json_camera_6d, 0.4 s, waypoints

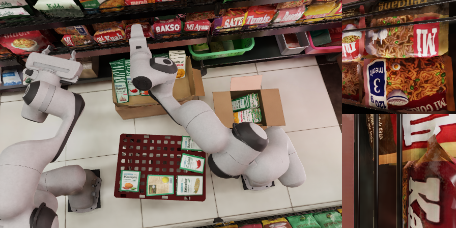R -136 -322 970, -12 -76 64, -6 -64 -77, 78. L -425 -245 854, 23 -93 27, -97 -22 6, 77. Camera 1273, 0 -28 -96
{"right": {"position": [-0.136, -0.322, 0.970], "rotation": [-0.991, 0.132, -0.031, -0.061, -0.638, -0.767], "gripper": 0.078}, "left": {"position": [-0.425, -0.245, 0.854], "rotation": [-0.003, 0.279, 0.960, -0.973, -0.224, 0.062], "gripper": 0.077}}

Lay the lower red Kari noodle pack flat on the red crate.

{"right": {"position": [-0.137, -0.322, 0.970], "rotation": [-0.991, 0.131, -0.035, -0.053, -0.613, -0.788], "gripper": 0.071}, "left": {"position": [-0.425, -0.245, 0.855], "rotation": [-0.002, 0.284, 0.959, -0.973, -0.220, 0.063], "gripper": 0.078}}
